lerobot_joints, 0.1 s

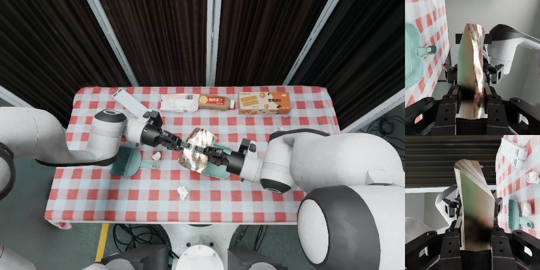R joints -10 18 8 -151 105 96 -125, 424 -24 159, 31 95 -1, -1 -1 -100, 26. L joints 38 41 -37 -123 -57 99 14, 439 20 159, -31 -95 0, 0 0 100, 25. Camera 181 -47 886, 39 1 -92, 2 -100 -1
{"right_j1.pos": -10.2, "right_j2.pos": 18.2, "right_j3.pos": 8.4, "right_j4.pos": -150.8, "right_j5.pos": 104.9, "right_j6.pos": 96.0, "right_j7.pos": -124.8, "right_grip.pos": 31, "left_j1.pos": 38.0, "left_j2.pos": 40.8, "left_j3.pos": -37.0, "left_j4.pos": -122.6, "left_j5.pos": -56.6, "left_j6.pos": 99.1, "left_j7.pos": 14.0, "left_grip.pos": 30}

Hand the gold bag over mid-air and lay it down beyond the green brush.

{"right_j1.pos": -10.2, "right_j2.pos": 18.2, "right_j3.pos": 8.4, "right_j4.pos": -150.8, "right_j5.pos": 104.9, "right_j6.pos": 96.0, "right_j7.pos": -124.8, "right_grip.pos": 34, "left_j1.pos": 37.9, "left_j2.pos": 40.8, "left_j3.pos": -37.1, "left_j4.pos": -122.5, "left_j5.pos": -56.6, "left_j6.pos": 99.1, "left_j7.pos": 14.0, "left_grip.pos": 30}
